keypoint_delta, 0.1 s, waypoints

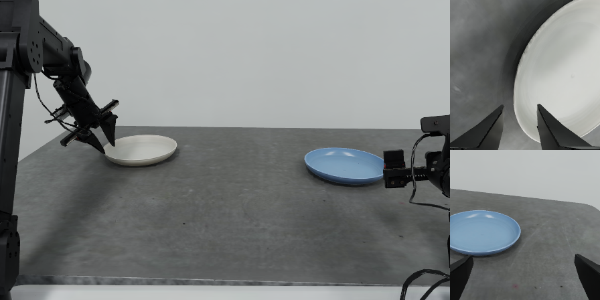R 347 233 577, 18 14 97, 98 -15 -15, 90. L -292 308 842, 27 92 30, 55 -40 73, 28. Camera 366, 0 35 94, 100 0 0

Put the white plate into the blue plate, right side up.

L501521504497501499501498507
